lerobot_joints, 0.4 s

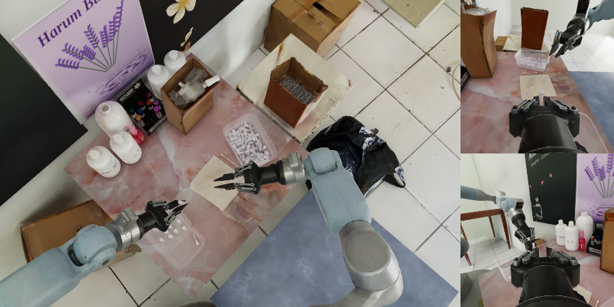R joints -151 -13 81 65 98 33 -81, 435 -371 169, 31 93 -20, 94 -34 -10, 18. L joints -18 -74 69 -90 -82 26 -1, 439 -262 101, 13 -77 -62, -96 -25 10, 12. Camera 213 -298 1233, 26 -13 -96, -44 -90 0
{"right_j1.pos": -151.3, "right_j2.pos": -13.1, "right_j3.pos": 80.5, "right_j4.pos": 64.9, "right_j5.pos": 97.6, "right_j6.pos": 32.6, "right_j7.pos": -81.0, "right_grip.pos": 17, "left_j1.pos": -18.1, "left_j2.pos": -74.3, "left_j3.pos": 69.2, "left_j4.pos": -90.4, "left_j5.pos": -82.0, "left_j6.pos": 25.6, "left_j7.pos": -1.3, "left_grip.pos": 11}

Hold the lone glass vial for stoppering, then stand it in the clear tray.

{"right_j1.pos": -151.2, "right_j2.pos": -12.7, "right_j3.pos": 81.0, "right_j4.pos": 63.9, "right_j5.pos": 98.7, "right_j6.pos": 32.7, "right_j7.pos": -82.5, "right_grip.pos": 17, "left_j1.pos": -21.1, "left_j2.pos": -73.6, "left_j3.pos": 71.0, "left_j4.pos": -104.7, "left_j5.pos": -94.0, "left_j6.pos": 31.2, "left_j7.pos": -23.2, "left_grip.pos": 0}
